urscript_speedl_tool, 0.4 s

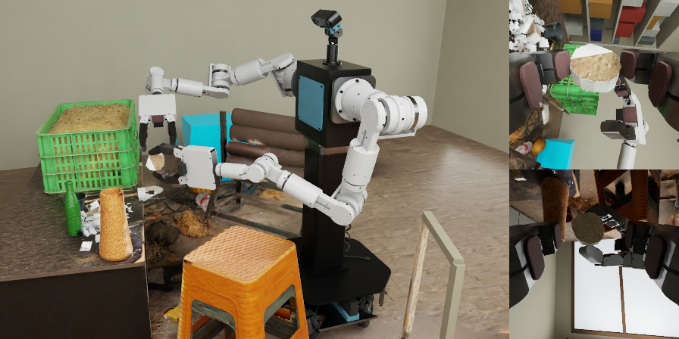R -386 601 1919, 14 53 -84, 99 -5 13, 101. L -388 639 1831, -88 8 47, -9 -100 -1, 63. Base. Camera 926, 0 34 94, 100 0 0

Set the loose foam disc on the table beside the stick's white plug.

speedl(in_tool([-0.004, -0.026, 0.021, 0.08, -0.07, 0.15]), a=5) # right
rq_move(0) # right
speedl(in_tool([0.005, 0.012, -0.005, -0.03, 0.01, 0.00]), a=5) # left
rq_move(101) # left
set_base([0.000, 0.000, 0.000])
